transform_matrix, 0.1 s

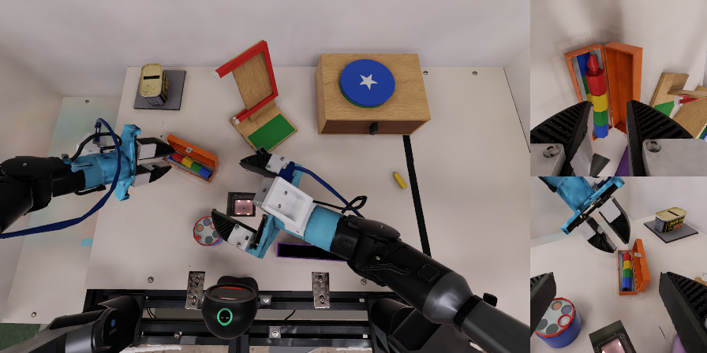R 241 34 160, 41 85 -34, 90 -43 0, 92. L 335 205 67, 45 -48 -75, 67 -38 64, 28. Camera 142 -26 585, 28 1 -96, 0 -100 -1
right matrix: 0.150 0.901 0.407 0.241 0.305 -0.434 0.847 0.034 0.940 -0.003 -0.340 0.160; gripper: 0.092
left matrix: 0.591 0.671 0.448 0.335 0.792 -0.376 -0.481 0.205 -0.154 0.639 -0.754 0.067; gripper: 0.028

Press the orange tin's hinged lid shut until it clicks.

right matrix: 0.150 0.901 0.408 0.241 0.305 -0.435 0.847 0.034 0.940 -0.003 -0.340 0.160; gripper: 0.093
left matrix: 0.591 0.667 0.454 0.334 0.793 -0.378 -0.478 0.206 -0.147 0.642 -0.752 0.071; gripper: 0.027
